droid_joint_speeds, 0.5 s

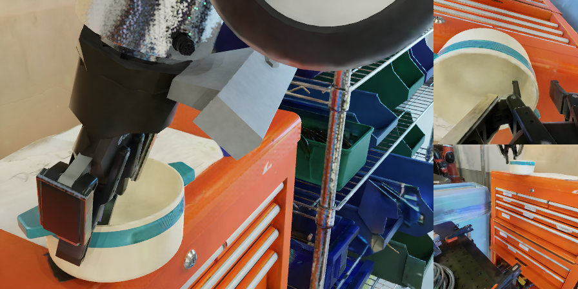R joints -1 11 19 -117 -3 147 -1, 633 207 379, 31 12 -94, -35 94 0, 40. Camera 346 432 619, 53 -74 -43, -81 -58 0

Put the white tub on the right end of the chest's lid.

[0.01, 0.00, -0.01, 0.00, 0.00, 0.01, 0.00, 1.00]
